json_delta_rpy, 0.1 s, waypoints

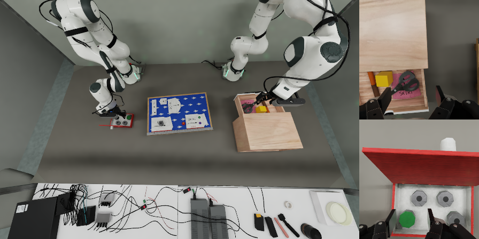R 480 -501 114, 20 -1 -98, 0 -100 1, 52. L 502 505 396, 0 0 -100, 0 -100 0, 72. Camera 833 38 1054, -33 -4 -94, 0 100 -4

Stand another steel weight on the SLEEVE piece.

{"right": {"position": {"x": 6.4, "y": -12.0, "z": -66.9}, "rotation": {"roll": 0.4, "pitch": -0.3, "yaw": -1.4}}, "left": {"position": {"x": -0.2, "y": -0.2, "z": 0.1}, "rotation": {"roll": 0.3, "pitch": 0.2, "yaw": -0.1}, "grip": 0.80}}
